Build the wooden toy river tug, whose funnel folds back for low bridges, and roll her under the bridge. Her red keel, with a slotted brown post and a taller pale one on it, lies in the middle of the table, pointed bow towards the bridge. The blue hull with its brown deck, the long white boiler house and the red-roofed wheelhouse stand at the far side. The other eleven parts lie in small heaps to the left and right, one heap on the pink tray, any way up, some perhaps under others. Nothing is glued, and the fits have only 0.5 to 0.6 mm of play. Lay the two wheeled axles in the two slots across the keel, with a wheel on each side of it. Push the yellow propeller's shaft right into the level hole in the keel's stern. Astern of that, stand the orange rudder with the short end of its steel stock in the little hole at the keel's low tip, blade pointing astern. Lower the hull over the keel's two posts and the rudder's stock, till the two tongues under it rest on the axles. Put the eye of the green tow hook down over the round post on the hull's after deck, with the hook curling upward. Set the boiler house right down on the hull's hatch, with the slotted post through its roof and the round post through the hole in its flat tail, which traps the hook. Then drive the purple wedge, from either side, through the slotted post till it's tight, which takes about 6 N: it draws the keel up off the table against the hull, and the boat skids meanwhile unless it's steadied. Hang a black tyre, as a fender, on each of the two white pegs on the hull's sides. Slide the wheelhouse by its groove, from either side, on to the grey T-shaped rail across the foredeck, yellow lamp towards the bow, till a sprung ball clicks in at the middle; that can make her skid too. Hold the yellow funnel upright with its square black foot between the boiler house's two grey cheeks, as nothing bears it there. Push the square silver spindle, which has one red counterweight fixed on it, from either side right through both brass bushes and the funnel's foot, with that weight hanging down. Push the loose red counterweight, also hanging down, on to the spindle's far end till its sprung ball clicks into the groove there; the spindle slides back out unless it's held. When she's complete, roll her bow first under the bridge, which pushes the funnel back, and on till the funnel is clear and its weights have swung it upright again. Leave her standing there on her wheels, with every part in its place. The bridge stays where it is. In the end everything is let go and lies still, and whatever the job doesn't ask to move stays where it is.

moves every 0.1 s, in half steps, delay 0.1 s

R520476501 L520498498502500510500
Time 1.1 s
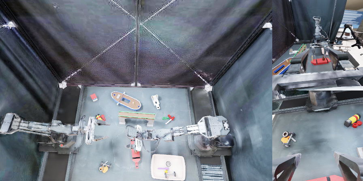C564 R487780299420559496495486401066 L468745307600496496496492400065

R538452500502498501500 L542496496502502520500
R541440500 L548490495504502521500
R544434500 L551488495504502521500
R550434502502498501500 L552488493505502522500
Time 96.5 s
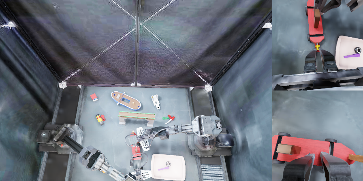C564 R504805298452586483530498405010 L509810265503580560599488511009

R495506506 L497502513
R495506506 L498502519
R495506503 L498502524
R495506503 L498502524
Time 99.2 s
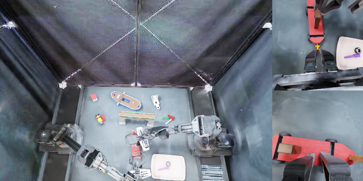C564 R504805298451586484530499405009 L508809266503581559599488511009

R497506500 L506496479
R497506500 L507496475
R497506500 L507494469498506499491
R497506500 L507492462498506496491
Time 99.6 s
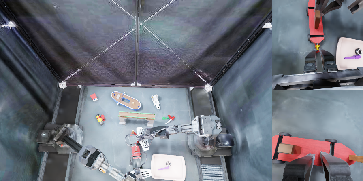C564 R504805298451586484530499405009 L508809266501580560599489513009

R497506500 L508492465498508496491
R497506500 L508492465497508495491
R497506500 L506492464497510495491
R497506500 L505492465498510496491
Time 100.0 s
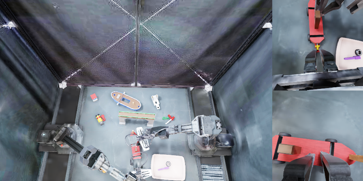C564 R504805298451586484530499405009 L509809266500580560598489514009

R499506502 L505492463497510495491
R497506500 L503492464497510495491
R497506500 L502494468498510496491
R497506500 L501494470497508497491
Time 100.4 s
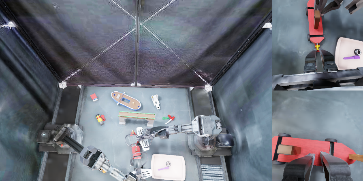C564 R504805298451586484530499405009 L510809265501580560598489514009

R497506500 L497496475498506499491
R497506500 L497496482
R497506500 L493500489
R497506500 L494502501
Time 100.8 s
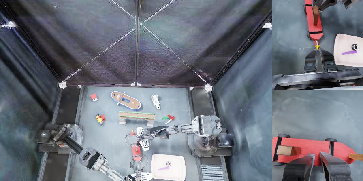C564 R504805298451586483530498405009 L510808262505581559599487510009

R499506502 L500502510
R497506500 L500502510
R497506500 L498502509
R499506502 L499502507
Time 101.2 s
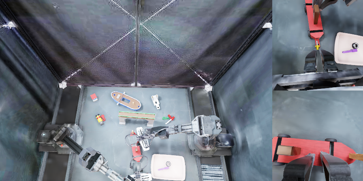C564 R504805298451586483530498405009 L510808261505581559599487509009

R497506500 L501500506
R497506500 L501500506
R497506500
R497506500
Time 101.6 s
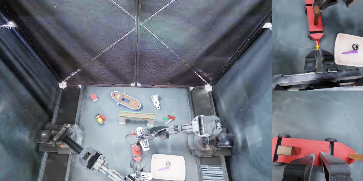C564 R504805298451586483530498405009 L510808261504581559599488510009

R497506500
R497506500
R500504500
R501502498
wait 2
R502494501
R504486501
R510472503
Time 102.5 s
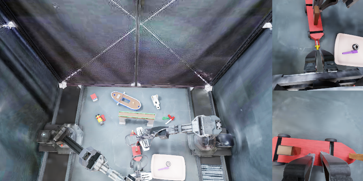C564 R504805298452586484530499405009 L510808261504581559599488510009

R512458504
R512440507
R510430510499504507500
R501446511499504507500
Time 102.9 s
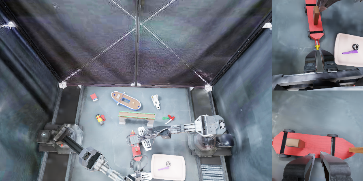C564 R508801298455587483531498405009 L510808261504581559599488510009

R497466510501502506500
R494478511501504506500
R490478510499504507500
R490478510498504509500
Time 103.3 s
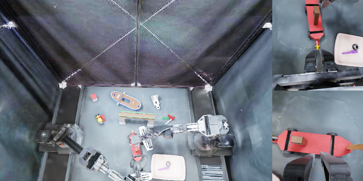C564 R509798298455588483532498405009 L510808261504581559599488510009

R490480510499504507500
R491482508499504507500
R495490506
R496494502
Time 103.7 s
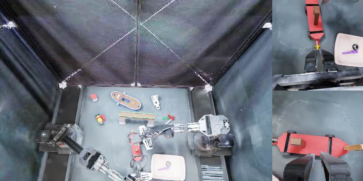C564 R508796299452586483531499405009 L510808262504581559599488510009

hold
hold
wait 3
R524474499500502500500 L507472482493502489491
R542444498499506502500 L515446463484506479491
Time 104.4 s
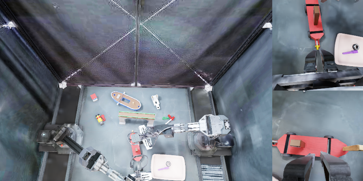C564 R508795299451586484530499404009 L510808261504581558599488510009

R564424498499510502500 L515420440475510470491
R576422502499512502500 L509408428472512467491
R576434502499512502500 L488432429475514474491
R571446501502510501500 L473454437478514482491
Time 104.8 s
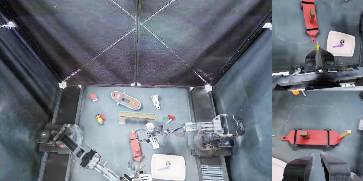C564 R518782299448584486523498403009 L512797255519586547596474508009

R563462502500508500500 L471474451483512489491
R563466502500508500500 L461494463487510494491
R567468503500512500500 L449514471491510498491
R562474503501512498500 L449522477494508501491
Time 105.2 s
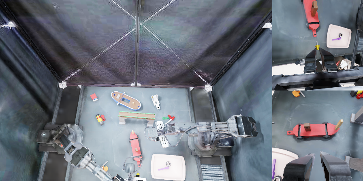C564 R529773300446583489517498401009 L508793249527588539595469505009

R562480503501510498500 L444536483496508505491
R562484503501510498500 L442544489498506506491
R557486505500510500500 L444546493499506507491
R537496502 L461532491499504504491
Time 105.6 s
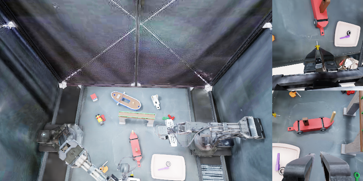C564 R541766302443582494507498400009 L498801248525590536596472502009

R533500504501506498500 L472526490497504503491
R535504505501508496500 L478524492
R535502505501508498500 L479524494499502502491
R529506503501506496500 L482520491
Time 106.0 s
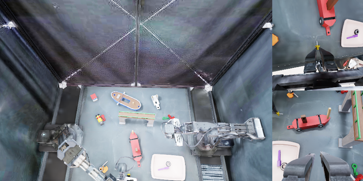C564 R548764304440580498501498400009 L493806249523591535597475501009

R522506502 L483516489500502503491
R516506500501502496500 L485514490
R508510499 L488516490
R503512497 L492520491
